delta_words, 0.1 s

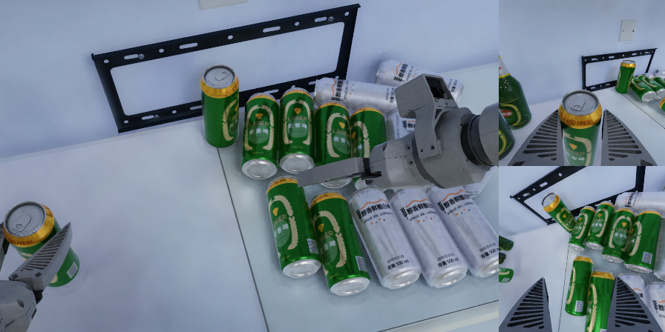R 131 670 449, -51 80 32, 85 43 29, 119. L -295 670 362, 9 40 91, 100 0 -10, 74. Camera 826, 0 82 58, 100 0 0

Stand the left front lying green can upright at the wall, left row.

R right 5 up 3 away 19 tipnear 2 cw 1 tipright 1 L right 0 close 41
